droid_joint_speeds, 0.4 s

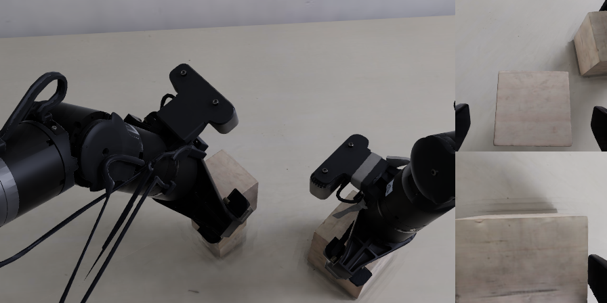R joints 21 99 -50 10 34 -30, 298 -164 61, 18 17 -97, 70 -71 1, 99. L joints -37 97 -66 -17 31 27, 324 16 161, 36 -45 -82, -79 -61 -1, 99. Camera -18 12 686, 59 -3 -81, -5 -100 0

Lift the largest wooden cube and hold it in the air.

[0.01, 0.04, 0.00, 0.01, -0.04, 0.00, 0.00, 0.02, -0.08, 0.00, 0.01, 0.08, 0.00, 0.00]
